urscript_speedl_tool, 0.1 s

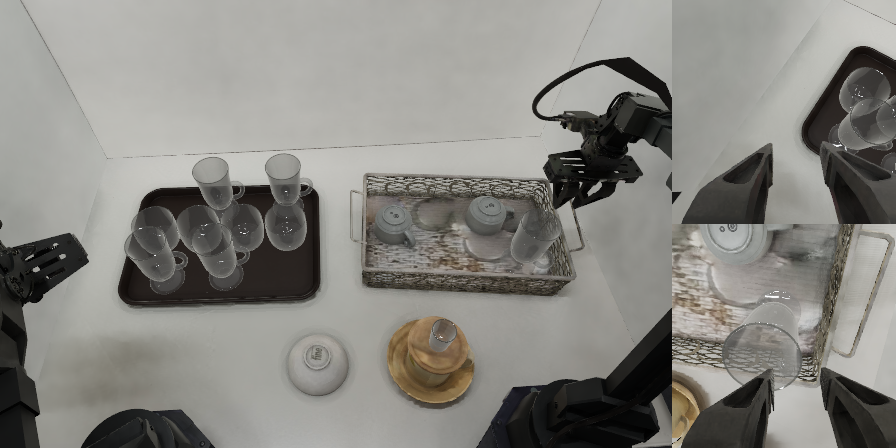R 416 640 502, -9 100 -3, 99 9 8, 31. L -412 540 311, -40 71 58, 82 0 57, 30. Camera 832, 0 81 58, 100 0 0

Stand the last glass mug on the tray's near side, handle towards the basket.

speedl(in_tool([-0.009, 0.001, 0.004, 0.02, 0.01, 0.15]), a=5) # right
rq_move(139) # right
speedl(in_tool([0.000, 0.000, 0.000, 0.00, 0.00, 0.00]), a=5) # left
rq_move(137) # left
